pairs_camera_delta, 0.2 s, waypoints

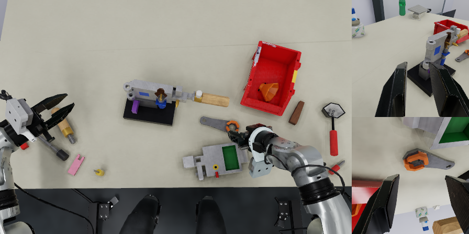R 162 37 788, -32 -17 93, -94 19 -29, 51. L -237 -33 671, 77 -58 27, 63 74 -22, 24. Camera 823, 0 -26 -97

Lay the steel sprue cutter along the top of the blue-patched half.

R: position x=-2 y=-2 z=+2 rotation rx=+4.2 ry=+4.6 rz=-10.7 grip=+1 | L: position x=+0 y=+0 z=+0 rotation rx=+0.1 ry=+0.1 rz=+0.0 grip=+1
